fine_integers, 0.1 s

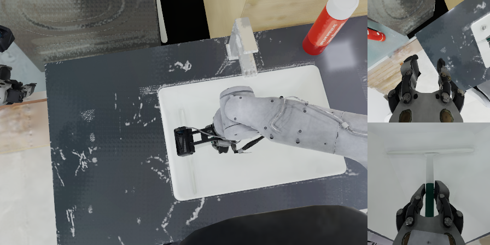R 404 -79 -63, 2 14 -99, 100 -1 2, 22. L 528 331 199, 43 -26 -86, -50 -87 1, 44. Camera 188 41 928, 27 -4 -96, -16 -99 0
40382,-7892,-6301,-21636,-21471,-1777,2206,52817,33066,19873,28054,-7475,7542,4412

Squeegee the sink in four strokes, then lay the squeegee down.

40318,-11002,-6188,-21780,-21637,-1397,0,52804,33083,19869,28051,-7469,7547,4480
